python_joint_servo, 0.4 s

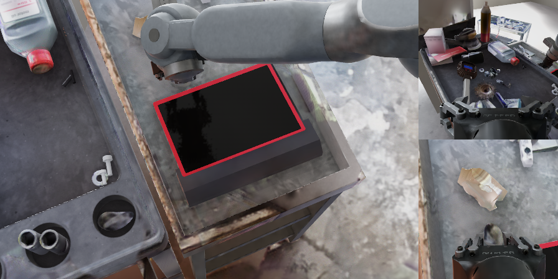R joints -168 -84 90 67 151 -17 51, 563 -7 -157, 26 -3 -96, 3 -100 4, 35. L joints 143 -53 -112 -121 -53 35 52, 291 455 174, 73 -33 -59, -38 -92 5, 102. Camera 79 25 865, 31 -6 -95, -18 -98 0
right.servo_j([-2.924, -1.463, 1.572, 1.161, 2.632, -0.301, 0.893])
right.gripper.move(0.035)
left.servo_j([2.501, -0.932, -1.957, -2.119, -0.929, 0.604, 0.915])
left.gripper.move(0.102)

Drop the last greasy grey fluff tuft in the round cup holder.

right.servo_j([-2.880, -1.441, 1.590, 1.214, 2.659, -0.312, 0.917])
right.gripper.move(0.030)
